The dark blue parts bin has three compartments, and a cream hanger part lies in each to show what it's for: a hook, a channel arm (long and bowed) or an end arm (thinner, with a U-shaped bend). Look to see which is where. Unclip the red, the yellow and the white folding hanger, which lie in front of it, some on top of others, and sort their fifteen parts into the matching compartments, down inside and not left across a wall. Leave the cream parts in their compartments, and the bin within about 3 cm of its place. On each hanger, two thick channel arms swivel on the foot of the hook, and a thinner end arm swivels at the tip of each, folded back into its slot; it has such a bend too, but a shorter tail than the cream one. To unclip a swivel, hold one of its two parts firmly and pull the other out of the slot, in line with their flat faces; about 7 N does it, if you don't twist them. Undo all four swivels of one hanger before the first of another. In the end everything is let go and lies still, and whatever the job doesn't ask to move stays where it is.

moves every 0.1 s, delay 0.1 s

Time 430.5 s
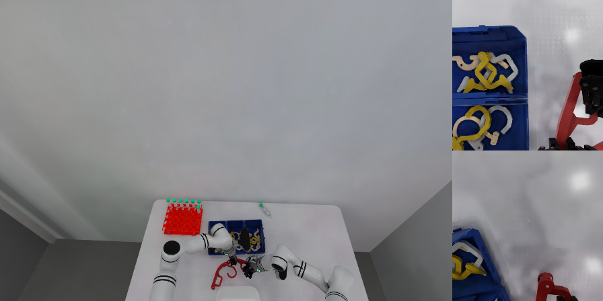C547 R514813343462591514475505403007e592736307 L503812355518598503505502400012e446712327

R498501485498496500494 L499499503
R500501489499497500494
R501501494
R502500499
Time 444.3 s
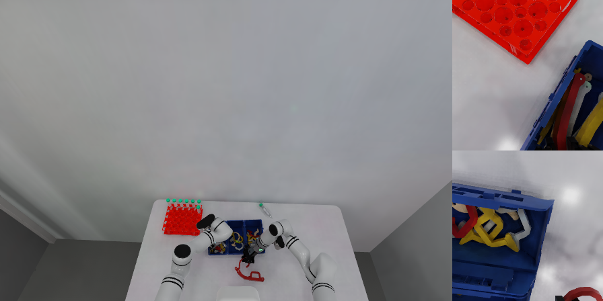C547 R513812355457590491521500402010e576731318 L478817375489598515581500558021e455716325

hold
hold
hold
L503496496500506499500
L504491492501511499500
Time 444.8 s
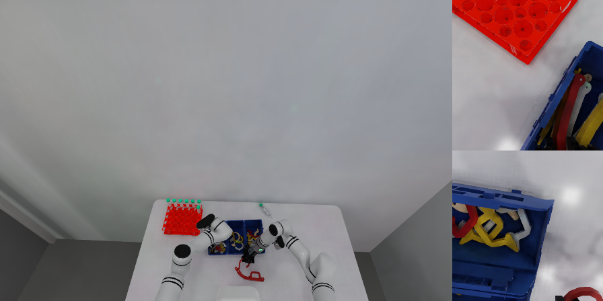C547 R513812355457590491521500402010e576731318 L478816375489598515582500557021e454715325

L501486490502515499500
L499484489502518499500
L500484489502518499500
L500485489503518499500
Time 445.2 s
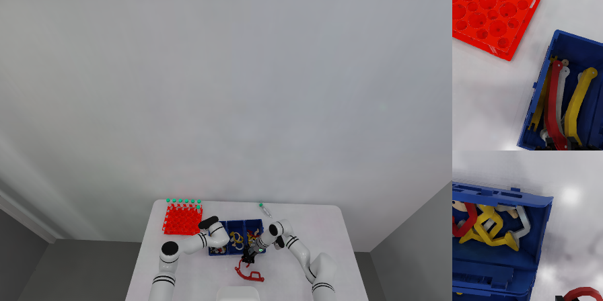C547 R513812355457590491521500402010e576731318 L482811370496598519593497537021e443712326

L503487488503519499500
L504488488502519499500
L506489489502519498500
L507490489502519498500
